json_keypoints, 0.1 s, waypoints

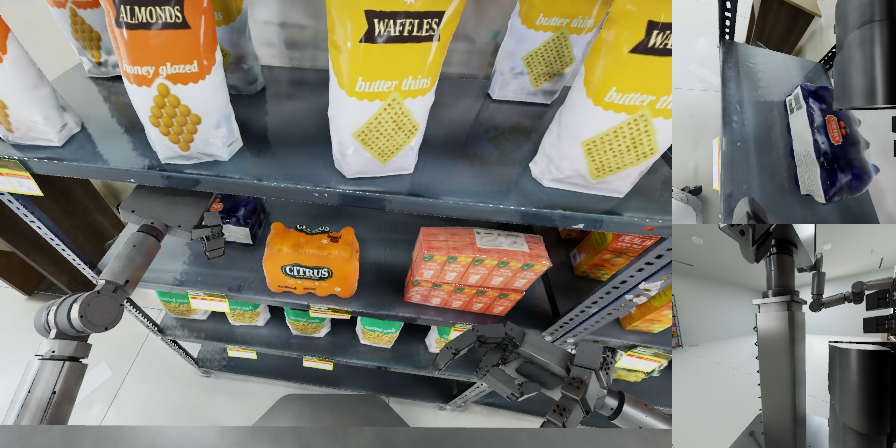R 137 -263 165, -74 67 1, -43 -50 75, 128, tips -102 -12 161, -186 -149 141, -165 -174 143, -51 -79 41, -35 -101 41. L 497 290 153, 10 22 -97, 84 50 20, 161, tips -106 7 160, -200 183 119, -177 207 119, -46 83 41, -29 104 41. Base. Head 0 50. Camera 37 -2 706, 65 -1 -76, 0 -100 1
{"right": {"points": [225.8, -343.5, 163.2, 168.6, -226.6, 108.7, 104.4, -300.1, 220.4], "thumb": [-102.4, -12.2, 161.0], "index": [-185.7, -149.4, 141.5], "middle": [-164.8, -174.1, 142.8], "ring": [-51.0, -79.5, 41.4], "little": [-34.7, -101.0, 41.1]}, "left": {"points": [484.7, 263.0, 269.6, 573.4, 334.7, 171.6, 420.5, 244.7, 134.9], "thumb": [-106.0, 7.4, 160.1], "index": [-199.6, 182.6, 118.9], "middle": [-176.9, 206.8, 119.2], "ring": [-46.5, 83.4, 41.0], "little": [-28.7, 103.8, 41.1]}, "base": [0.0, 0.0, 0.000], "head": [0.001, 0.874]}

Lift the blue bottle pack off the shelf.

{"right": {"points": [225.6, -343.4, 163.1, 167.9, -227.1, 109.3, 104.6, -299.5, 219.5], "thumb": [-102.2, -11.4, 161.2], "ring": [-51.0, -79.7, 42.1], "little": [-35.0, -101.2, 40.6]}, "left": {"points": [490.8, 264.0, 264.5, 579.1, 334.3, 165.5, 425.8, 246.1, 130.4], "thumb": [-105.4, 7.6, 160.0], "index": [-199.3, 182.3, 119.3], "middle": [-176.6, 206.5, 119.5], "ring": [-46.6, 83.5, 40.4], "little": [-29.3, 104.2, 39.3]}, "base": [0.2, -0.1, 0.001], "head": [-0.005, 0.873]}
